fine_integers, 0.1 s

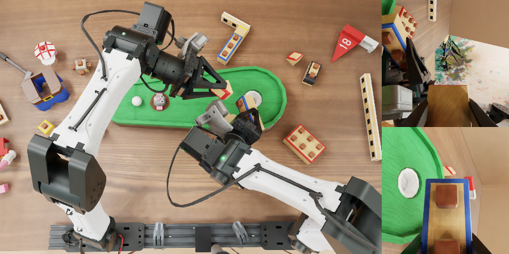R 285 -119 147, 78 -47 -42, 22 -43 88, 31. L 307 -32 268, -24 -90 -35, 9 -38 92, 31. Camera 32 22 907, 28 1 -96, -1 -100 -1
28491,-11897,14705,19447,7916,8086,3133,30714,-3190,26790,19387,-774,-2999,3093

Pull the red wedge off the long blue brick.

28511,-11423,14737,19556,8039,8266,1888,31490,-3500,25346,19557,-736,-3136,1879
